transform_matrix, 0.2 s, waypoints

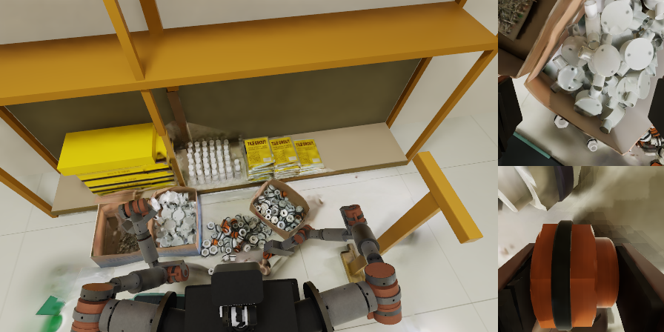R 359 -159 38, 4 48 -88, -9 -87 -48, 36. L 457 442 346, 25 -1 -97, 64 -75 17, 72. Camera -124 -23 1629, 56 -3 -83, -7 -100 -1
right matrix: 0.995 -0.089 0.043 0.359 -0.098 -0.872 0.480 -0.159 -0.005 -0.482 -0.876 0.038; gripper: 0.036
left matrix: 0.729 0.638 0.249 0.457 0.661 -0.751 -0.011 0.442 0.179 0.172 -0.969 0.346; gripper: 0.072

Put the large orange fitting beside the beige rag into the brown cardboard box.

right matrix: 0.995 -0.092 0.045 0.359 -0.102 -0.874 0.476 -0.164 -0.004 -0.478 -0.878 0.047; gripper: 0.028
left matrix: 0.730 0.637 0.248 0.458 0.660 -0.751 -0.013 0.440 0.178 0.173 -0.969 0.346
